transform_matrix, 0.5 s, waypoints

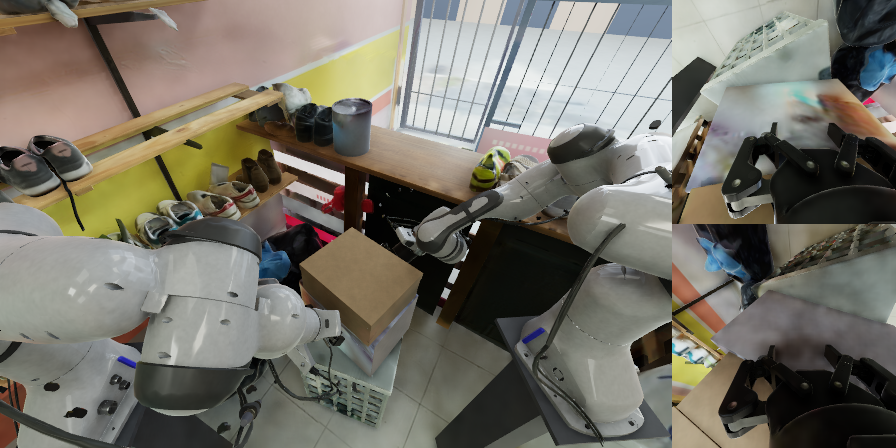R 402 -173 -246, -12 67 -73, -65 -61 -45, 88. L 216 15 -243, 44 -29 -85, 73 66 15, 88. Camera -235 0 624, 73 -3 -69, -6 -100 -2
right matrix: 0.751 -0.649 -0.124 0.402 -0.417 -0.611 0.673 -0.173 -0.513 -0.453 -0.729 -0.246; gripper: 0.088
left matrix: -0.521 0.733 0.437 0.216 0.688 0.664 -0.292 0.015 -0.504 0.149 -0.851 -0.243; gripper: 0.088

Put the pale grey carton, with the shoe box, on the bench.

right matrix: 0.752 -0.653 -0.089 0.409 -0.438 -0.596 0.673 -0.186 -0.492 -0.467 -0.735 -0.247
left matrix: -0.540 0.740 0.402 0.208 0.705 0.658 -0.264 0.029 -0.460 0.140 -0.877 -0.246; gripper: 0.089
